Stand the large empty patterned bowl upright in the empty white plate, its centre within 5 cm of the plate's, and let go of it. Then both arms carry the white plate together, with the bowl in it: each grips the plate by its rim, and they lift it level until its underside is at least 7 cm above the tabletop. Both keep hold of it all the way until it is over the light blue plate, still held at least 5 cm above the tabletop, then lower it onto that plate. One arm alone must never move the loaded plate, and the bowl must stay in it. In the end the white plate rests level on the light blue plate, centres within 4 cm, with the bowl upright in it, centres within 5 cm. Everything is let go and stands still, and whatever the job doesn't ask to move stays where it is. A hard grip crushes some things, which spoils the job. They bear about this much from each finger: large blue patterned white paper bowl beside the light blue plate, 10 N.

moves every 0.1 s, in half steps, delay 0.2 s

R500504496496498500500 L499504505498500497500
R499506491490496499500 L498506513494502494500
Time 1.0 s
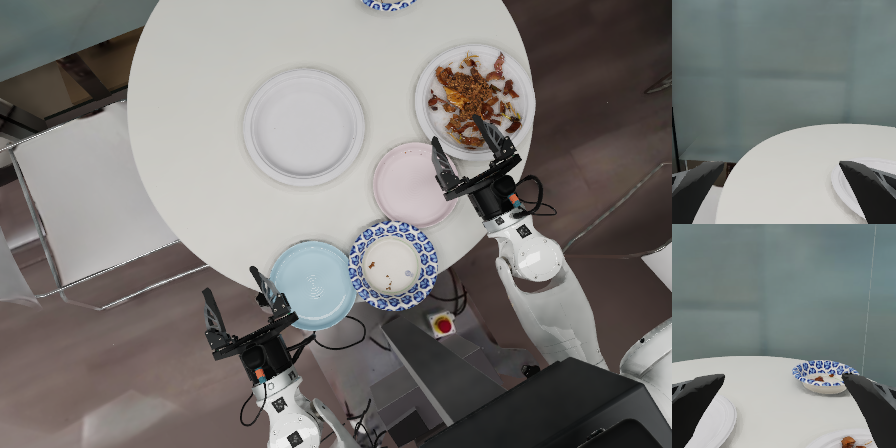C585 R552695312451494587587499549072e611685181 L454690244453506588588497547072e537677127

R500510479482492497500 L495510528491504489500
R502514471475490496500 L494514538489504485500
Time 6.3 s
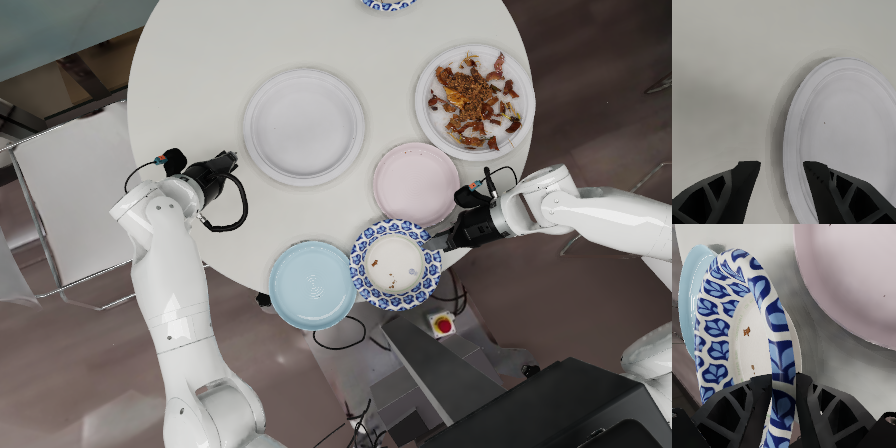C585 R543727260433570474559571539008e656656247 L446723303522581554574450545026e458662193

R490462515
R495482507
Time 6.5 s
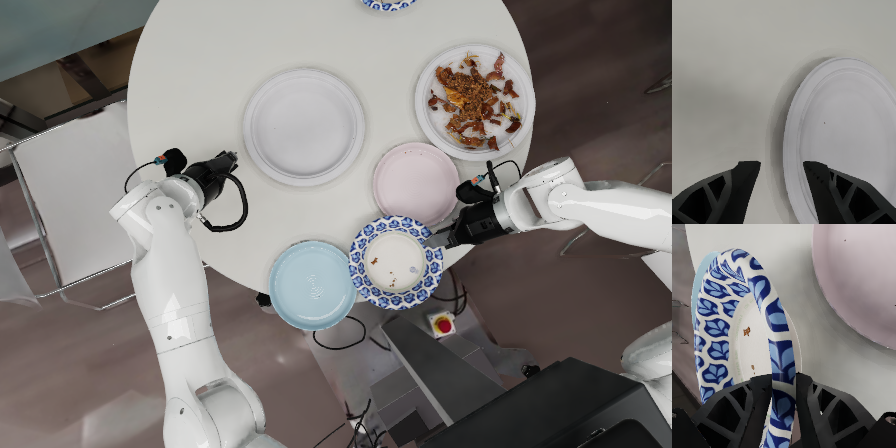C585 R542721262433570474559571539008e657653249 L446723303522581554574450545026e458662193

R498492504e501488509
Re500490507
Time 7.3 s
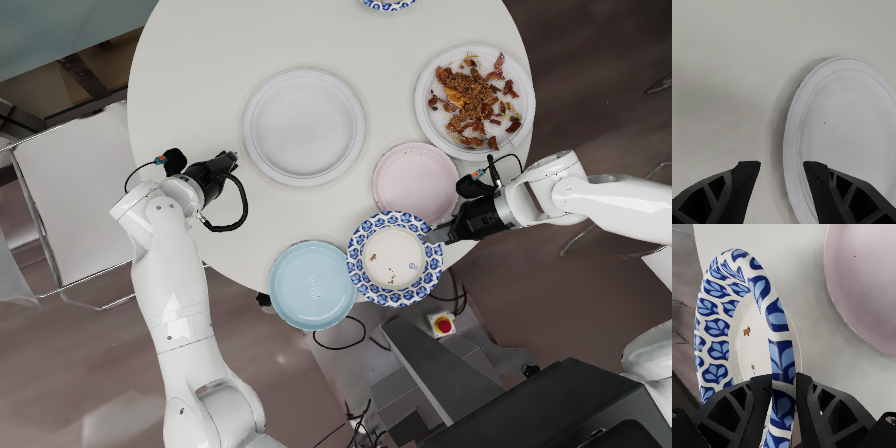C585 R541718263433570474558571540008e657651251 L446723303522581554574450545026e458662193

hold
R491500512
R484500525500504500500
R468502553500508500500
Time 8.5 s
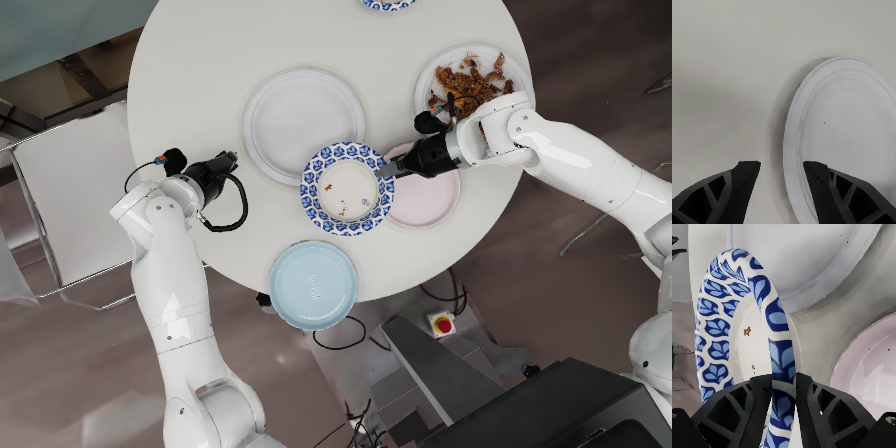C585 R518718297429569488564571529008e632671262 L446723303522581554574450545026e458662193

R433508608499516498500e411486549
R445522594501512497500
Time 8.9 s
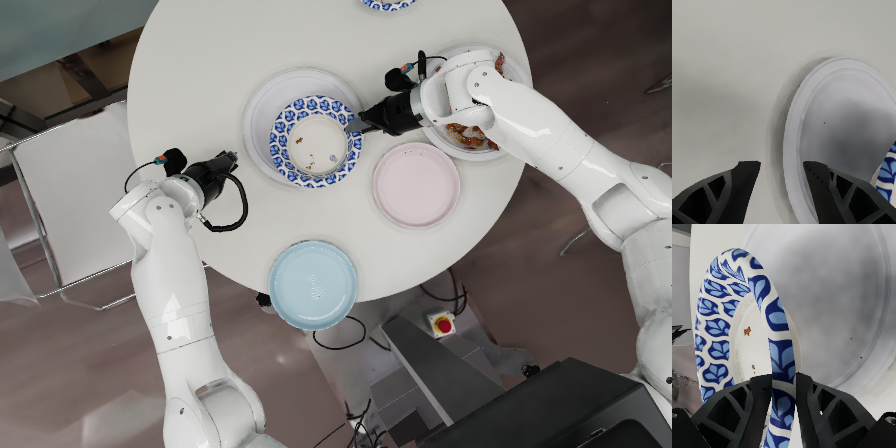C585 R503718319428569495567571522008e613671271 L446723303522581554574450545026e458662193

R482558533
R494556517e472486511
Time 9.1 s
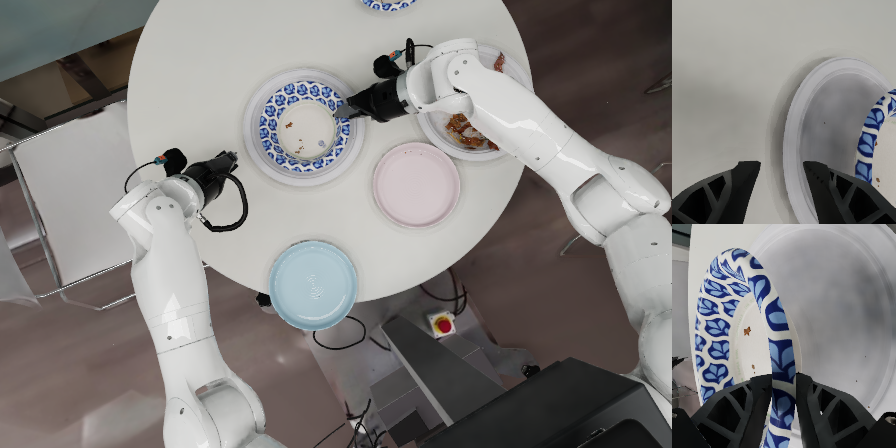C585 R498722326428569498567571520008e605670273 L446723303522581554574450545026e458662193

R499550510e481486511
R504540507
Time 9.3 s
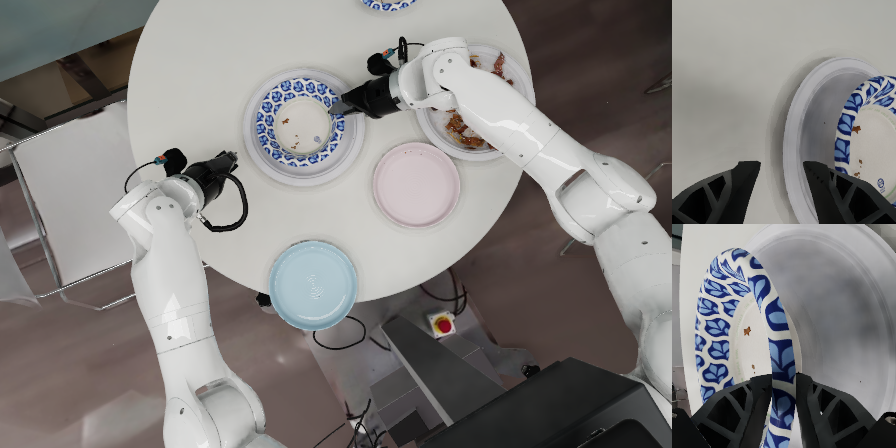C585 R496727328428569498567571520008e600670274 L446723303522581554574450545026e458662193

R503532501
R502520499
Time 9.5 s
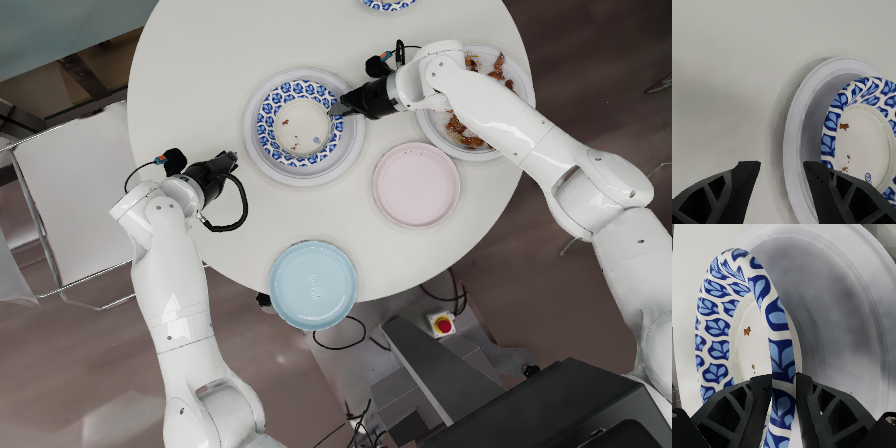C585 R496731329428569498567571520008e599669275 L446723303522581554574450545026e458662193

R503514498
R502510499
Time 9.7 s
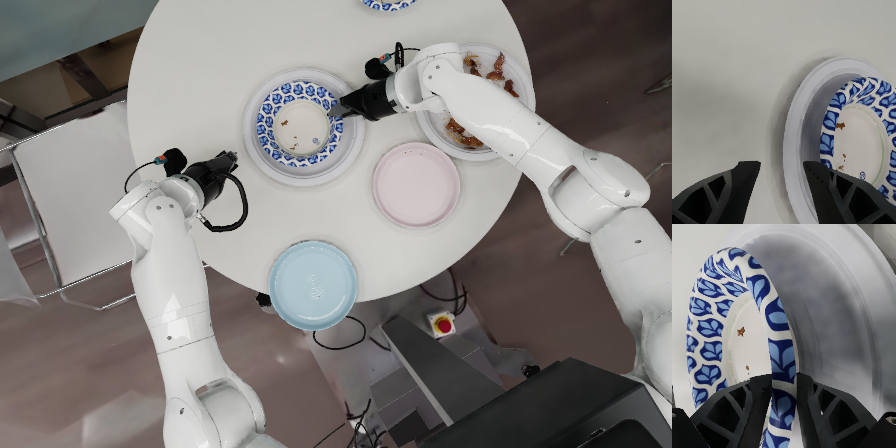C585 R496734329428569498568571519008e598669275 L446723303522581554574450545026e458662193

R502508499e503492505
R502506499e504492507
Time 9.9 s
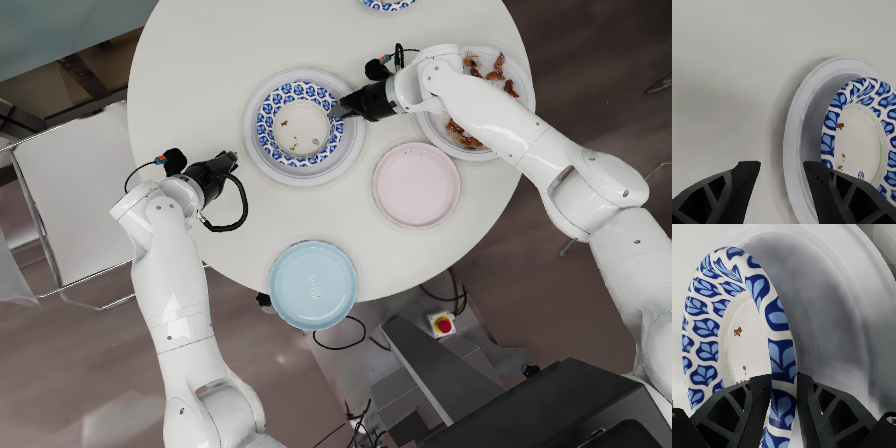C585 R496734329428569498568571519008e597669275 L446723303522581554574450545026e458662193

R505504501
R505504501
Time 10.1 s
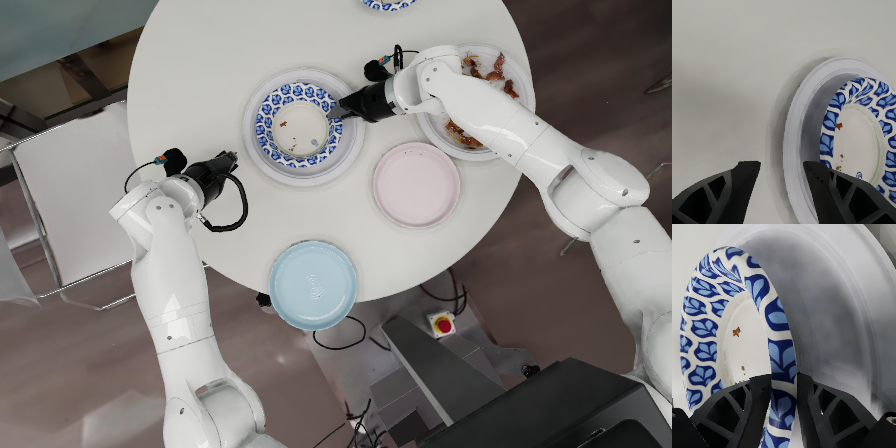C585 R496735329428569498567571519008e597668275 L446723303522581554574450545026e458662193

R505504501
R503502501
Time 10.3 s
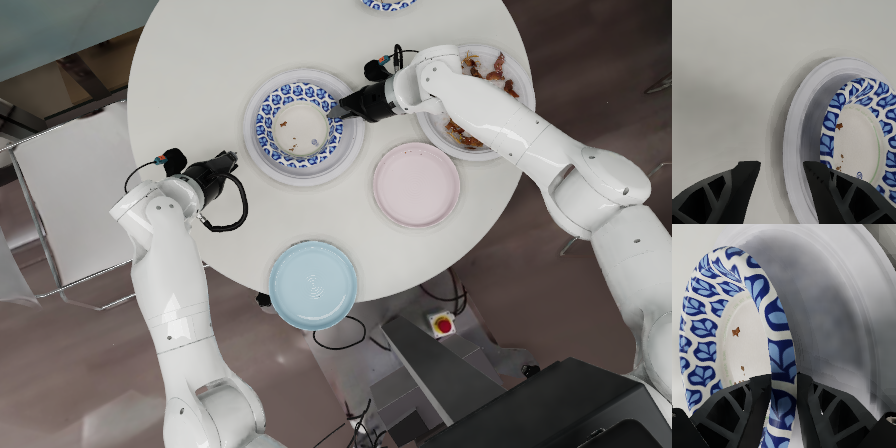C585 R496735329428569498568571520008e598668276 L446723303522581554574450545026e458662193

R502502499
hold
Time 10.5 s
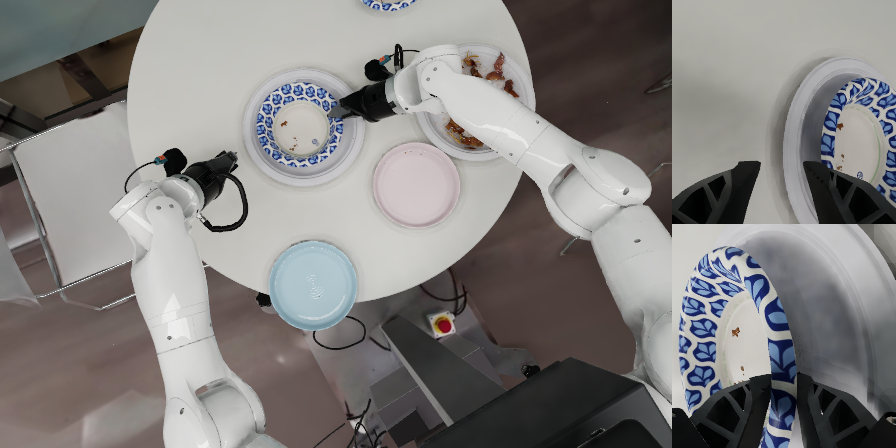C585 R496735329428569498568571520008e598668276 L446723303522581554574450545026e458662193

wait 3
R500502500500500500509
R500500500500500500509
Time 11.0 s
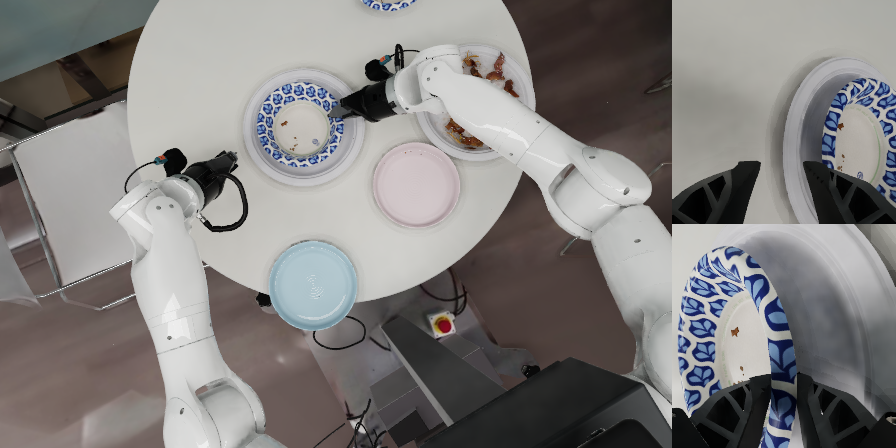C585 R497735329428569498568571519008e598668276 L446723303522581554574450545026e458662193

R500500500500500500506
hold
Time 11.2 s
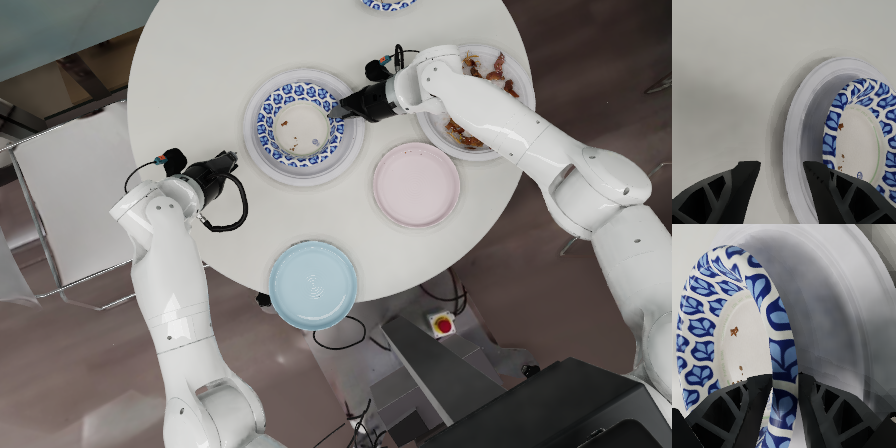C585 R497735329428570498568571519013e598668276 L446723303522581554574450545026e458662193

hold
hold
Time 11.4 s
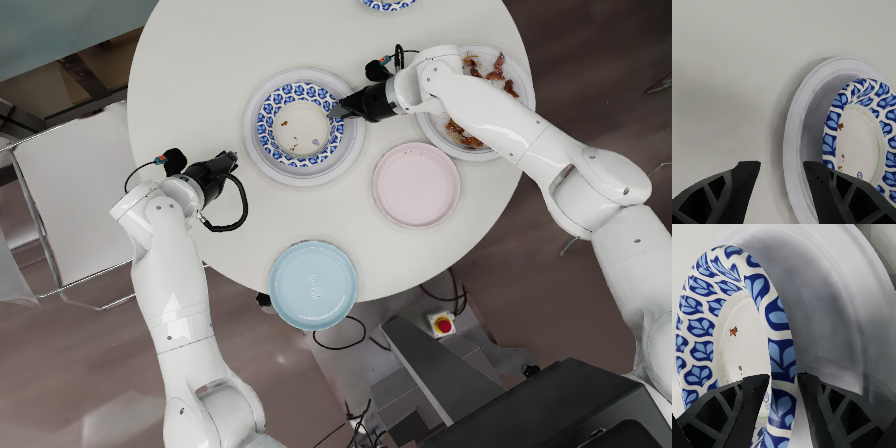C585 R497735329428570498568571519016e598668276 L446723303522581554574450545026e458662193

R505492501
R512486500
R524474502
R533466502
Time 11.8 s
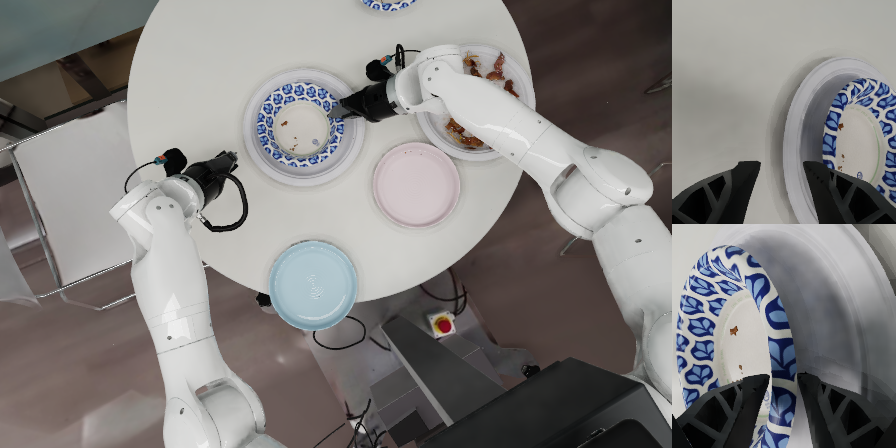C585 R498735329428570498568571519016e599668276 L446723303522581554574450545026e458662193

R541468520510496494509
R541478532518492487509e527466519
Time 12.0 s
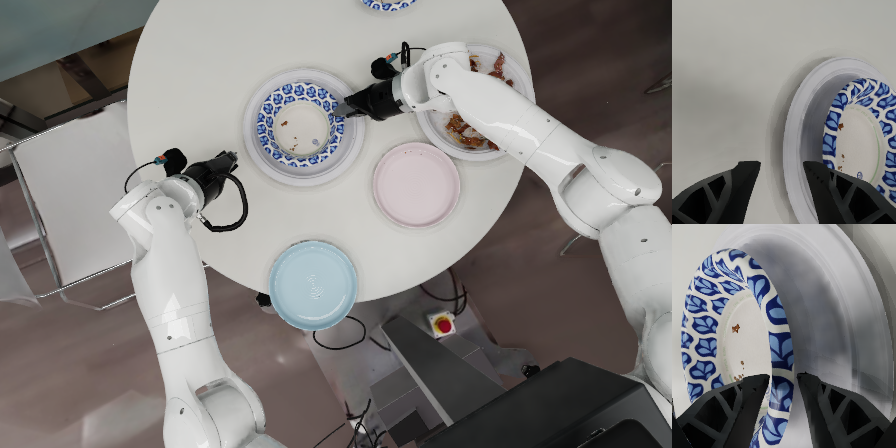C585 R501732330429570498568570519016e602667276 L446723303522581554574450545026e458662193

R540486546523488480506e509458527
R540494558527486475500
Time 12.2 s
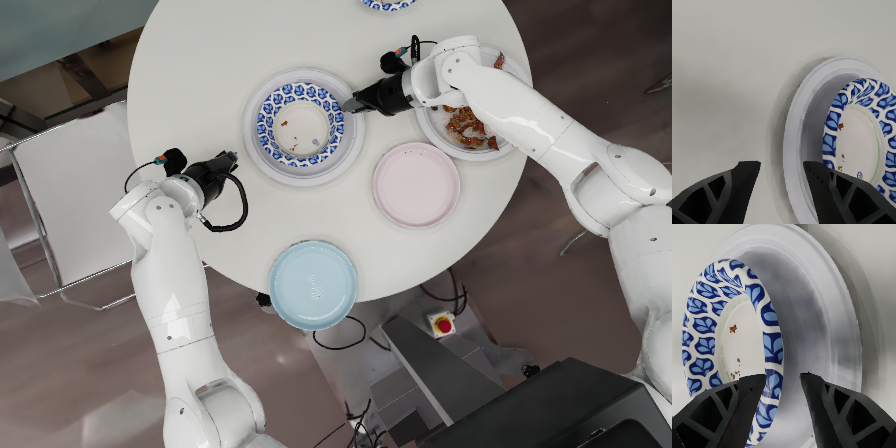C585 R505730332431572500570567523022e606665277 L446723303522581554574450545026e458662193

R530498548522490483500
R518500531515494489500
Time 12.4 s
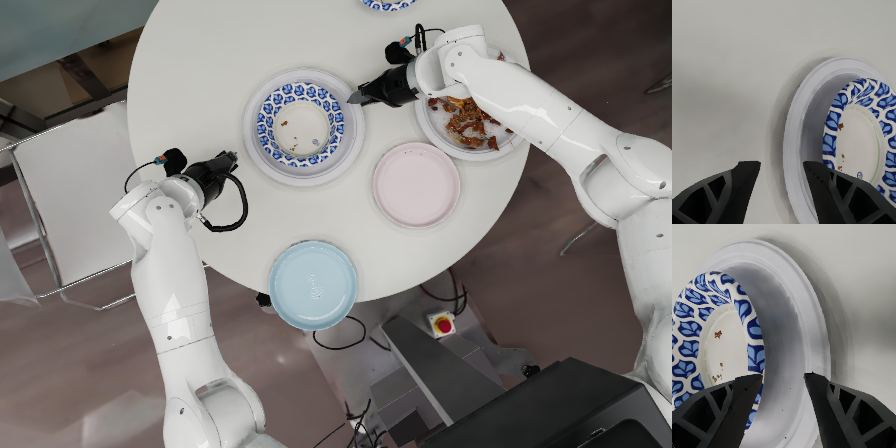C585 R510729337437577503574559532025e607661279 L446723303522581554574450545026e458662193

R509502516508498493500
R501498506e500488507
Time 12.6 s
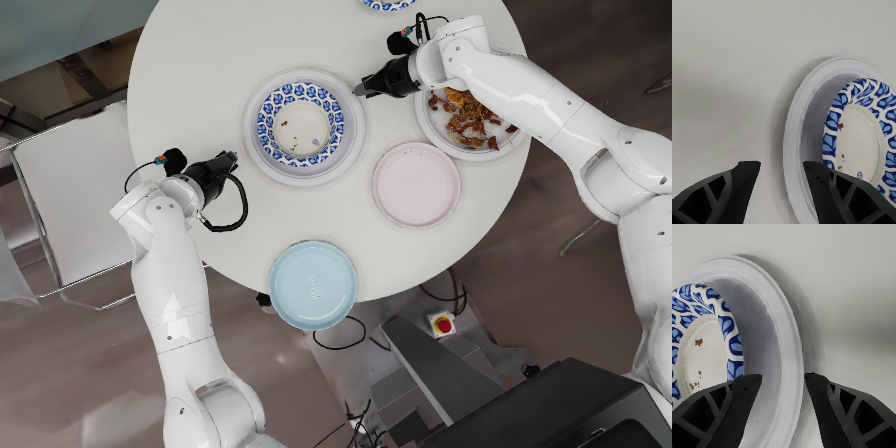C585 R512729341441580507576553539025e606659281 L446723303522581554574450545026e458662193

Re500490504
hold
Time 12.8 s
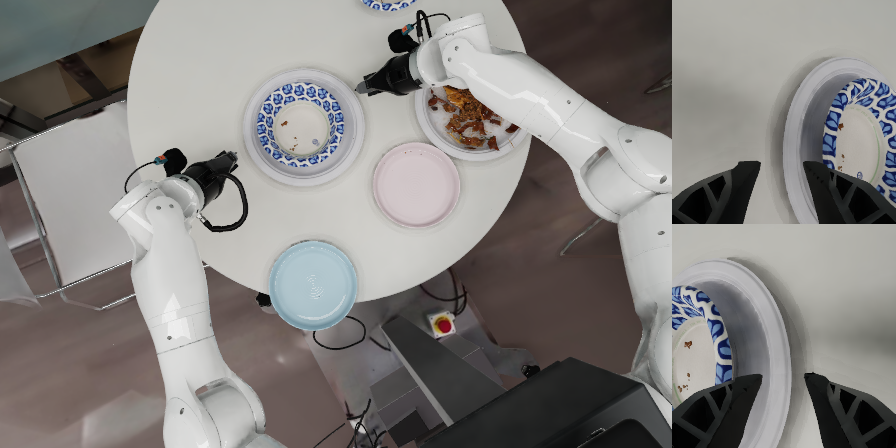C585 R513729343442581509577550540025e606659281 L446723303522581554574450545026e458662193

hold
hold
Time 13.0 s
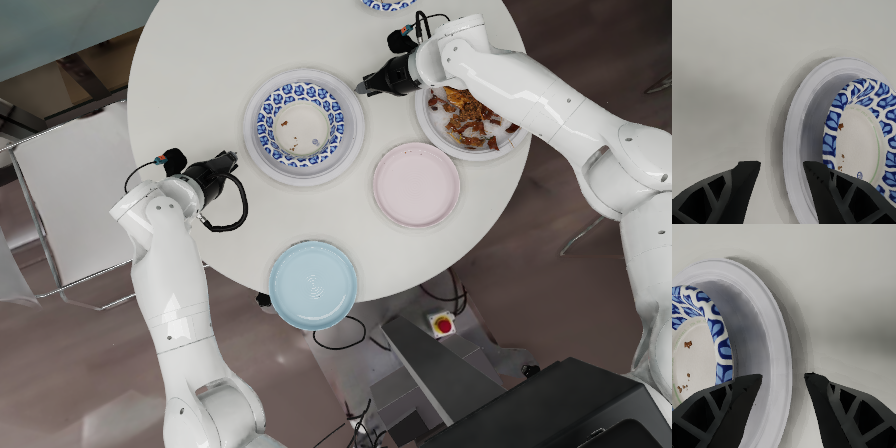C585 R513729342442581509577550540025e606658282 L446723303522581554574450545026e458662193

hold
hold
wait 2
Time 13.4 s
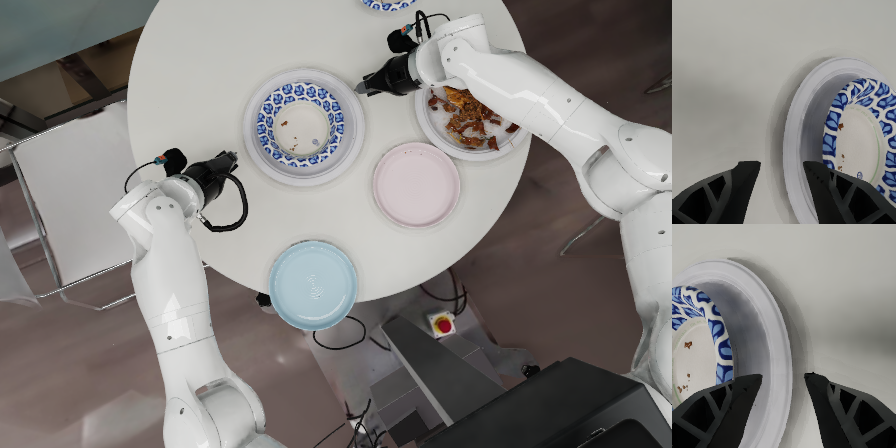C585 R513729343442581509577550540025e606658282 L446723303522581554574450545026e458662193

hold
R499502498 L506508503
R499506498 L511514507
R495512496 L522530515
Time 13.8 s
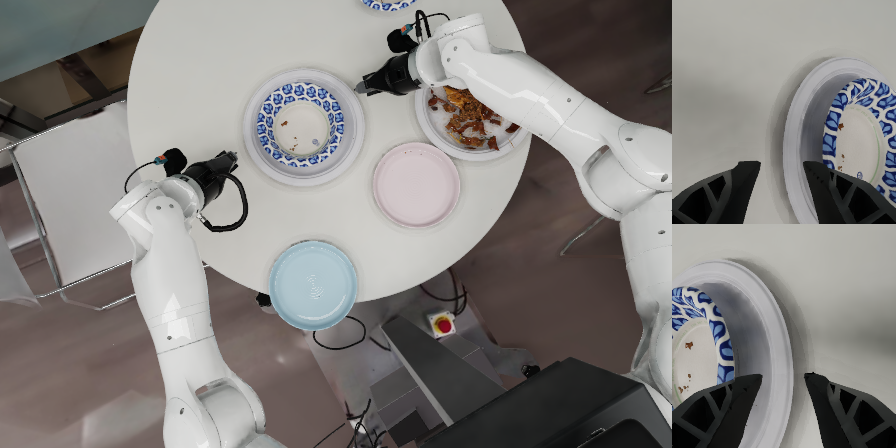C585 R513729343442581509577550540025e606658282 L446723303522581554574450545026e458662193

R494520494 L529542518e504494516
R490528490e488496502 L532548519e504492519
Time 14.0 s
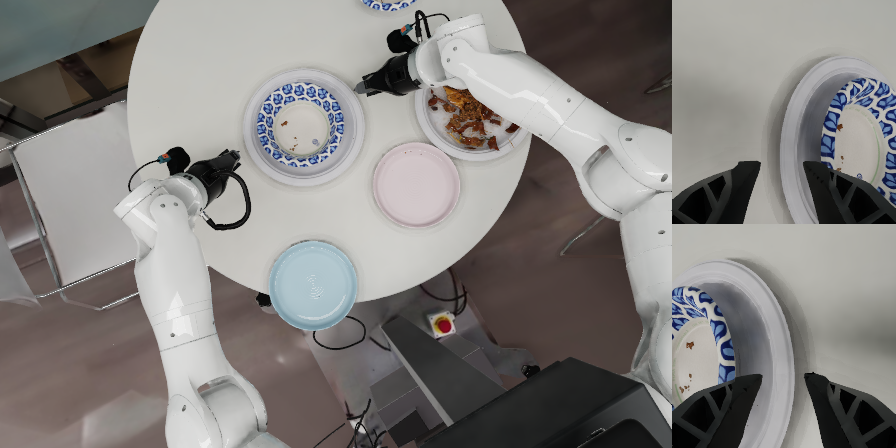C585 R512729343442581509576550540025e606658282 L447724304522581554574450545026e458663194

R490532490e486496503 L525548516
R489532493 L521540513
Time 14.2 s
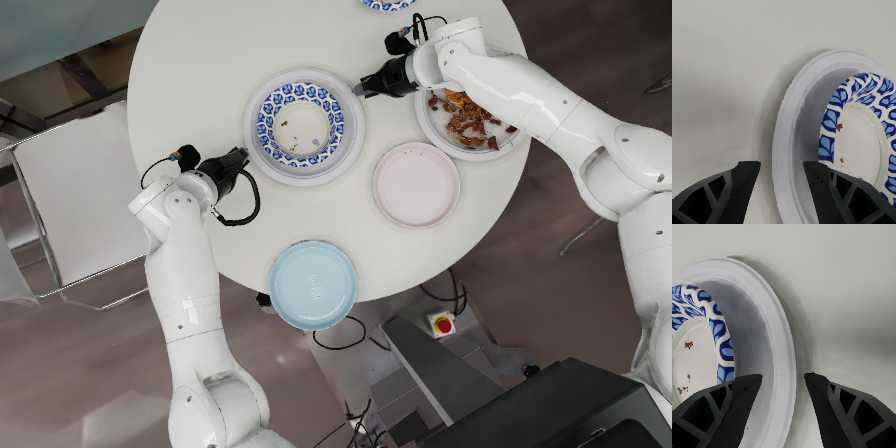C585 R511731342442581509576551540025e605658282 L451729307523581554573449545026e459662196

R487532494 L518534511
R489528493 L510526506
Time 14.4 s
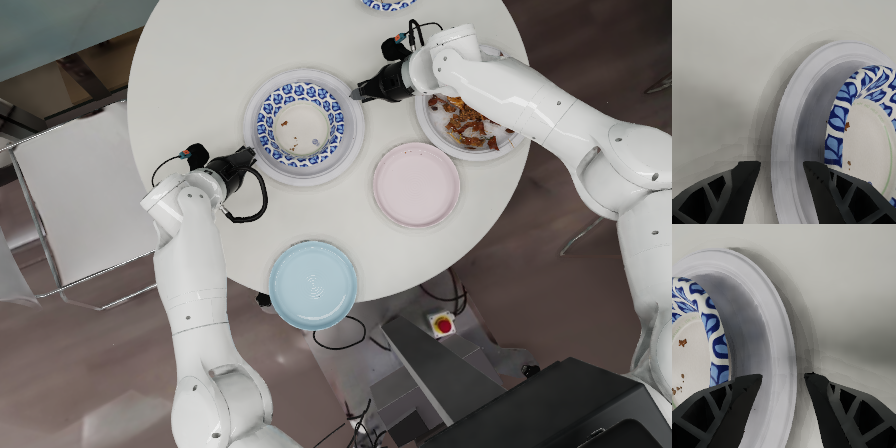C585 R510734341442581509576550540025e603658282 L453733308522581554574450545026e460662198

R493526492 L507522505
R498518497 L505514504e497490506
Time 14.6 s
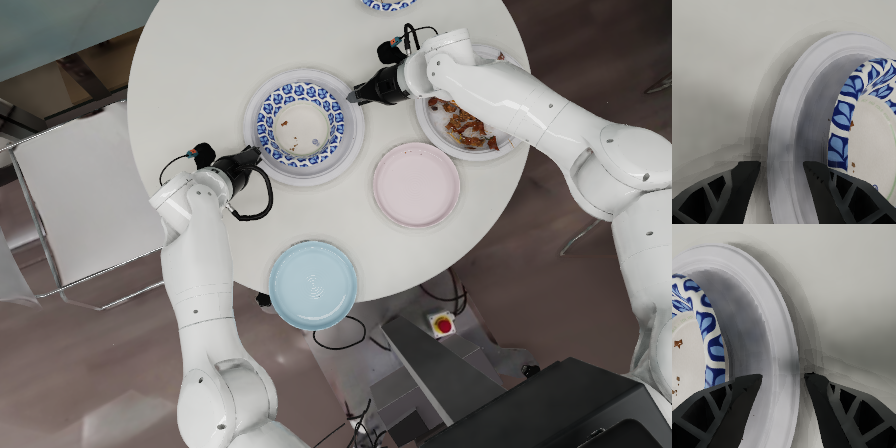C585 R508736340442581509576550540025e601658282 L455736309522581554574450545026e462663200

R499514498 L503510501e493486504
R502508499499500498475 L496504498499500503474
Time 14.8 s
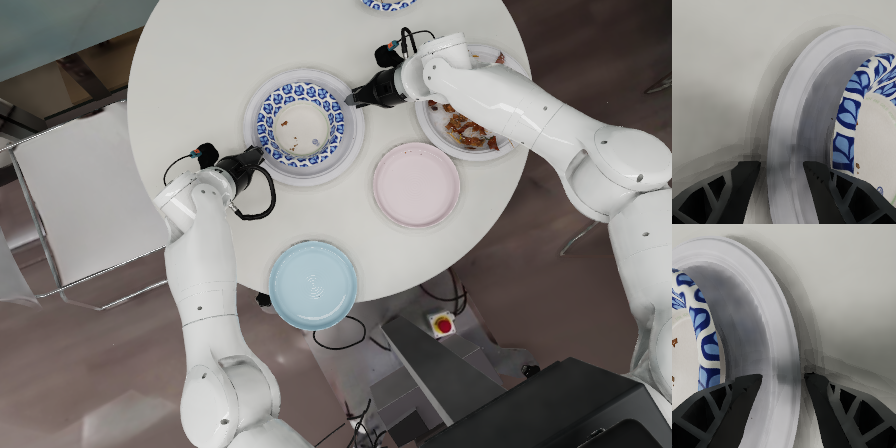C585 R507738340442581509576550540025e600659281 L456738310523581554573449545026e463663201

R501506497499500498475 L496502498501500502474
R502504499500500500486 L497500499501500502482
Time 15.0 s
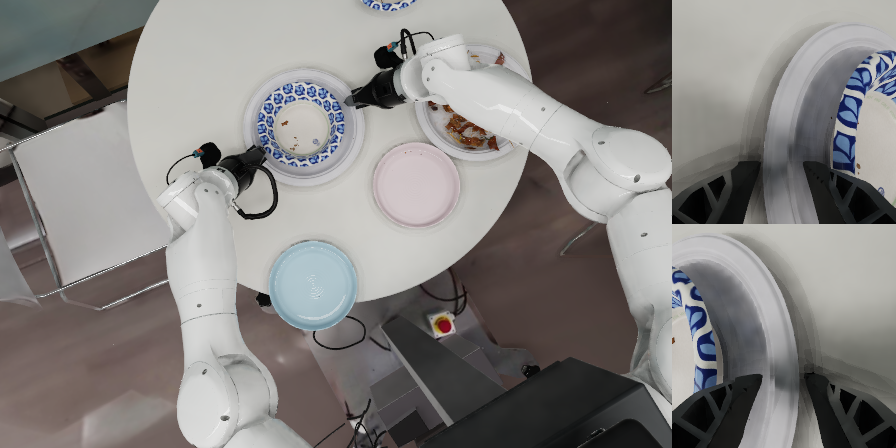C585 R507739340442581509576550540020e600659281 L456739310523581554573450545022e462662201

R502504499500500500486 L497500499500500500482
R502504499500500500486 L497500499500500500482
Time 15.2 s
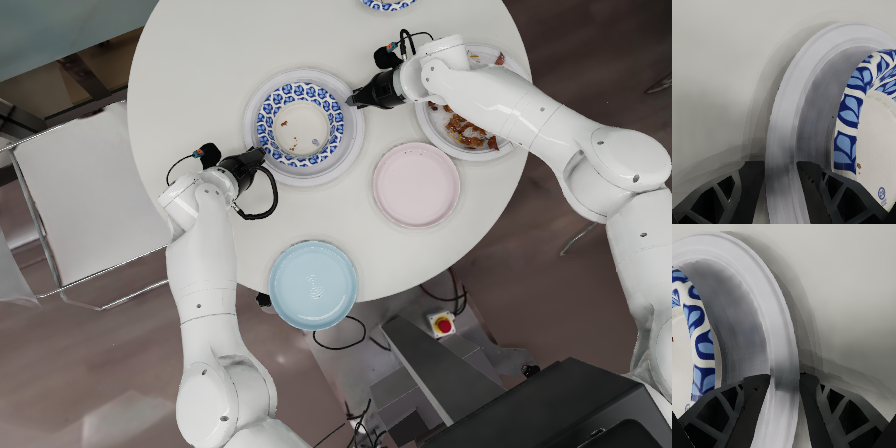C585 R507739340442581509576550540015e600659281 L456739310522581554574450545018e462662201

R502504499
R503504501
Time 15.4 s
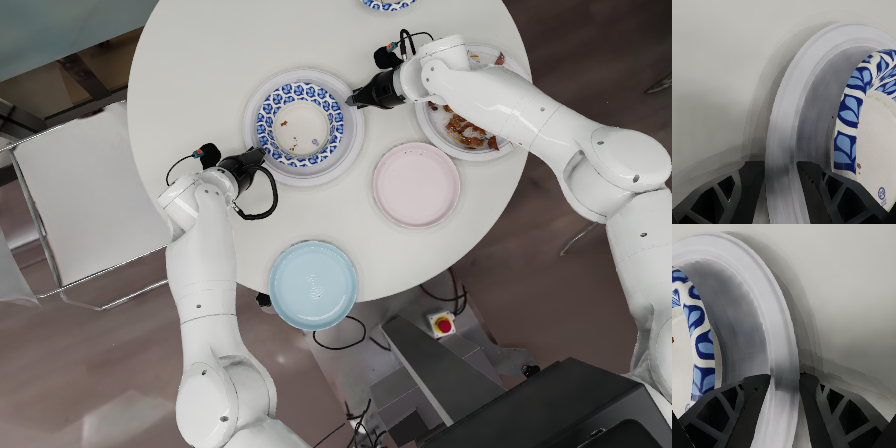C585 R507739339442581509576551540015e600659281 L456739310522581554574450545018e462662201

R503504501
R503504501
R502504499
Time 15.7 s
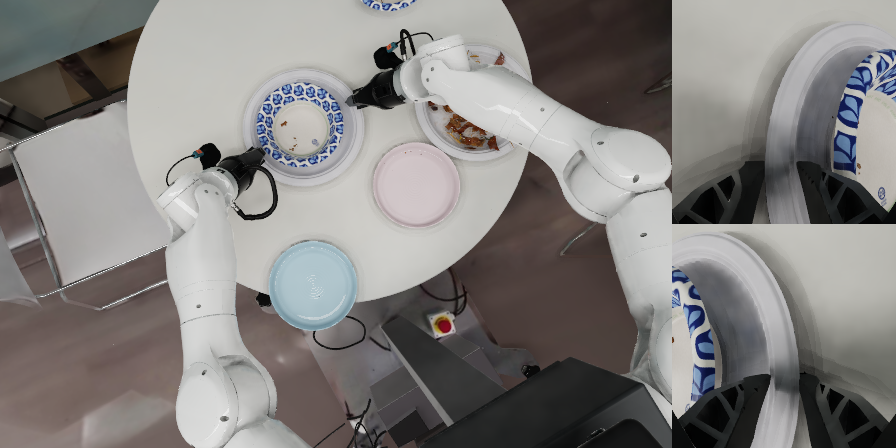C585 R507739339442581508576551540015e600659281 L456739310522581554574450545018e462662201

hold
Re499492505
Re499492505
R504502500
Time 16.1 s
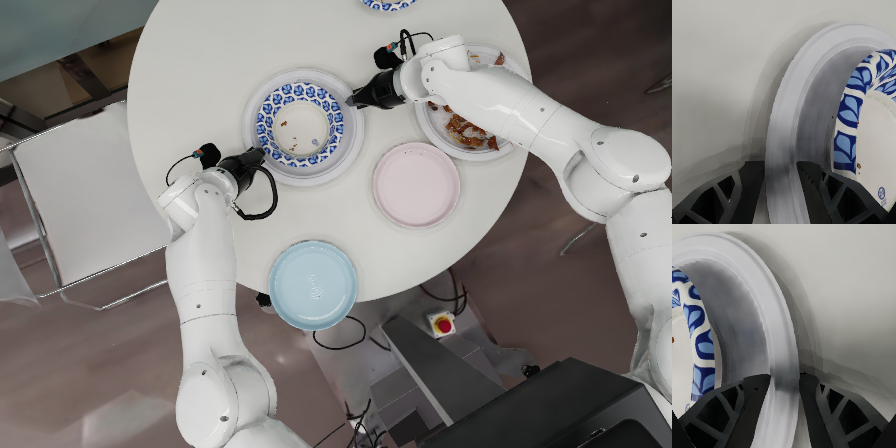C585 R507739340442581509576551540015e600659281 L456739310522581554574450545018e462662201

R504502500
R503502498
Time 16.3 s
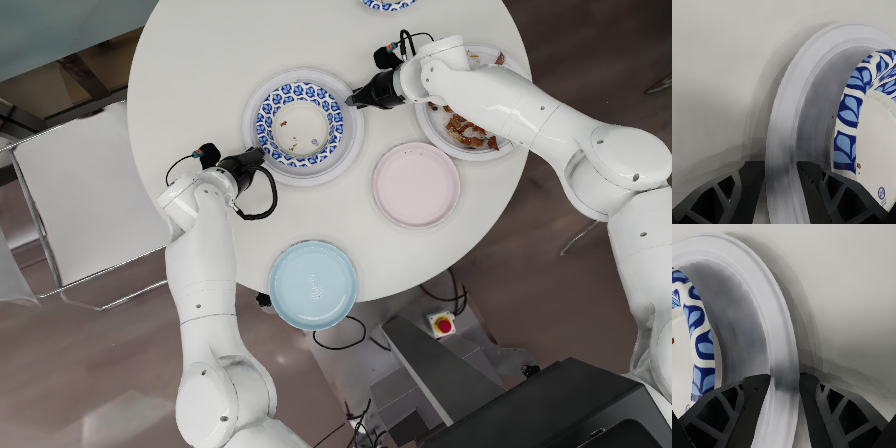C585 R507739340441581509576551540015e600659282 L456739310522581554574450545018e462662201

R503502498
hold
R502496499 L500496500
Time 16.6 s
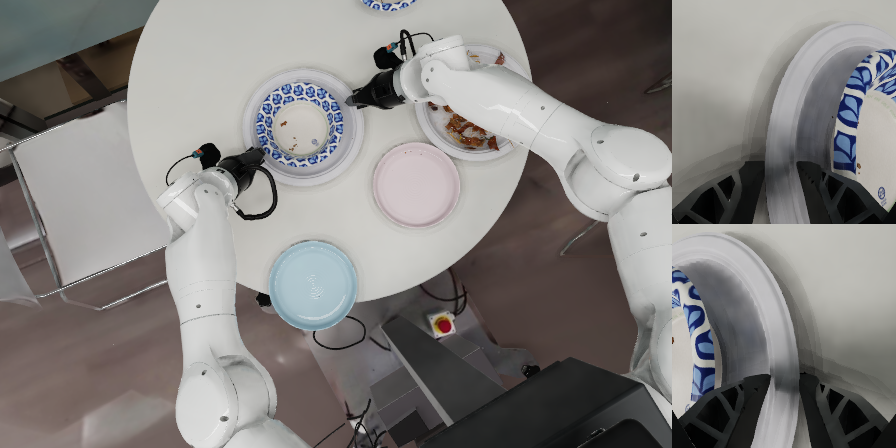C585 R507739340442581509576551540015e600658282 L456739310522581554574450545018e462662201

R500492500 L501490502
R500474500 L499472503
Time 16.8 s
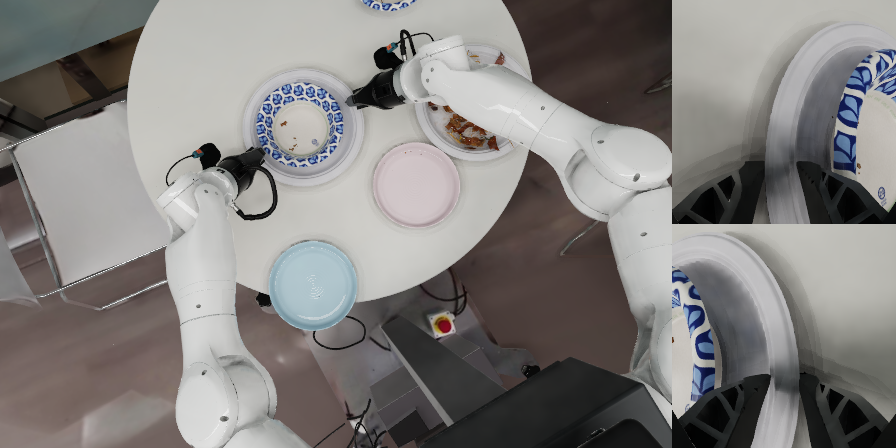C585 R507739339442581509576551540015e600658282 L456739310522581554574450545018e462662201

R498458501 L499458503
R498438504 L499438505
